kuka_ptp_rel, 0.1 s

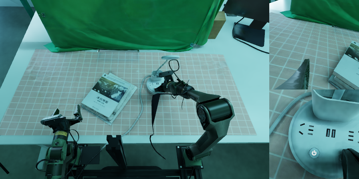R joints 18 99 -48 -1 10 1, 379 -181 47, 52 15 -84, 28 -96 1, 0. L joints 1 -4 2 7 18 -16, 176 318 148, 97 11 -23, 15 -97 18, 100. Camera -124 -2 889, 49 -1 -87, 2 -100 2

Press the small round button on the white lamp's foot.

R: PTP_REL {A1 -0.04, A2 -0.02, A3 0.10, A4 0.38, A5 -0.05, A6 -0.29}
